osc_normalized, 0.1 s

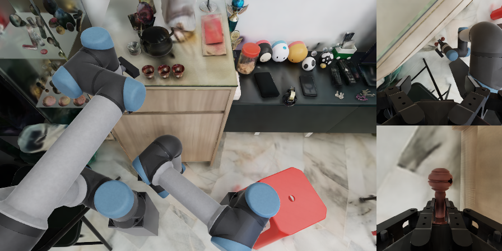R 324 228 -342, 40 3 -91, 91 -4 40, 13. L 324 253 442, -3 1 -100, -67 -74 1, 85. Camera -152 18 1104, 51 -2 -86, 0 -100 2

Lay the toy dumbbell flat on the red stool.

[-0.086, -0.135, 0.112, -0.020, 0.058, -0.136, 1.00, 0.000, 0.000, 0.000, 0.000, 0.000, 0.000, -1.00]
